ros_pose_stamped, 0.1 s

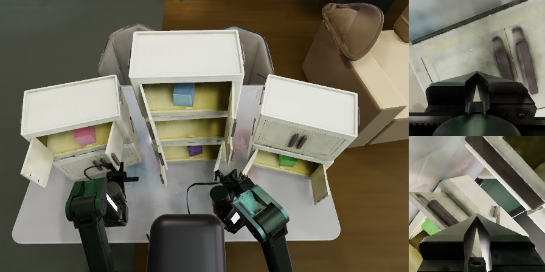R 413 -152 116, 90 -37 -25, 43 56 71, 0. L 475 335 80, 95 22 -20, -15 93 32, 0. Camera 5 -5 1063, 52 -3 -85, -5 -100 1
right_pose: {position: {x: 0.4129, y: -0.1524, z: 0.1156}, orientation: {x: 0.448, y: 0.650, z: 0.130, w: 0.600}}
right_gripper: {position: 0.0000}
left_pose: {position: {x: 0.4750, y: 0.3346, z: 0.0797}, orientation: {x: 0.041, y: 0.774, z: 0.176, w: 0.607}}
left_gripper: {position: 0.0000}

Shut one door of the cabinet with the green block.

right_pose: {position: {x: 0.4146, y: -0.1836, z: 0.1010}, orientation: {x: 0.475, y: 0.627, z: 0.107, w: 0.608}}
left_pose: {position: {x: 0.4519, y: 0.2736, z: 0.0726}, orientation: {x: 0.098, y: 0.779, z: 0.178, w: 0.594}}
